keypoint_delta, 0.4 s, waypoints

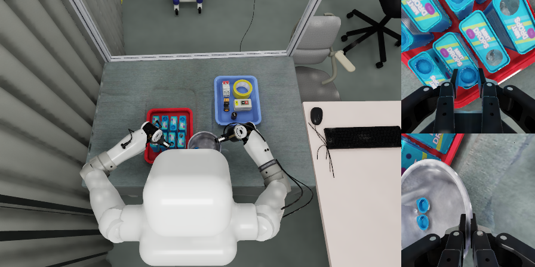R 77 1158 418, -57 82 7, 74 48 48, 8. L -201 1144 398, 8 99 11, 82 -1 -58, 30. Camera 1252, -1 93 36, 100 1 0

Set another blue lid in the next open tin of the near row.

R500500500506504504494496496 L489506485514492534525492526
